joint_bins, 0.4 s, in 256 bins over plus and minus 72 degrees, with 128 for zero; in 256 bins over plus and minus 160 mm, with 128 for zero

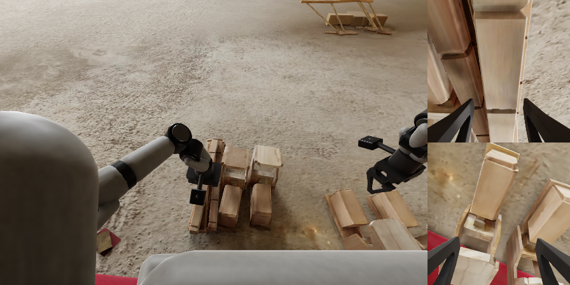R joints -33 78 -42 -105 48 66 -24, 397 -413 230, 0 -1 -100, 42 -91 1, 74. L joints -24 29 -40 -93 -85 -60 -59, 473 86 126, 14 -3 -99, 18 98 0, 49. Torso joints 14. Base. Camera 65 60 740, 70 0 -71, 0 -100 0

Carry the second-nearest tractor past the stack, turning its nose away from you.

128 128 128 128 128 128 128 213 127 130 128 125 136 128 122 141 128 128 128 128
